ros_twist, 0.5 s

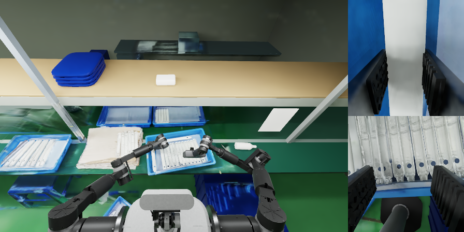R 498 -160 192, 37 16 -92, 7 -99 -15, 47. L 640 146 53, 17 28 -94, 16 -95 -26, 26. Camera -85 -8 1253, 69 -2 -72, -1 -100 2

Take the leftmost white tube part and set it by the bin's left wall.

right_twist: {linear: {x: 0.000, y: 0.000, z: 0.000}, angular: {x: 0.00, y: 0.00, z: 0.00}}
right_gripper: {position: 0.046}
left_twist: {linear: {x: -0.002, y: 0.000, z: -0.026}, angular: {x: 0.01, y: 0.01, z: 0.01}}
left_gripper: {position: 0.042}
